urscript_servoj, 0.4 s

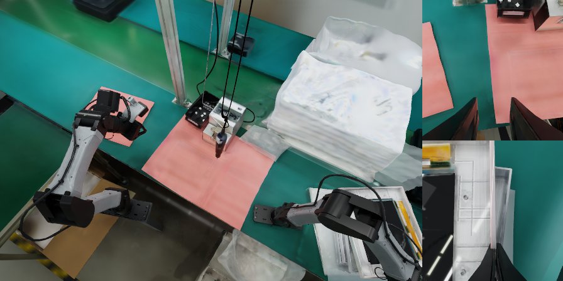R joints -119 99 66 -28 -24 -34, -186 -690 93, 6 -60 -80, -100 -8 -2, 3. L joints 3 68 70 -65 17 24, 263 250 215, 41 -32 -86, -55 -83 5, 34. Camera -160 -35 974, 46 1 -89, 6 -100 2
servoj([-2.0773, 1.7259, 1.1551, -0.4917, -0.4169, -0.5950]) # right
rq_move(247) # right
servoj([0.0498, 1.1842, 1.2165, -1.1410, 0.2907, 0.4274]) # left
rq_move(167) # left

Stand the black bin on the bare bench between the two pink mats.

servoj([-2.0813, 1.7247, 1.1473, -0.4882, -0.3815, -0.6006]) # right
rq_move(191) # right
servoj([-0.1193, 1.3959, 1.1096, -0.5983, 0.2357, 0.2171]) # left
rq_move(165) # left
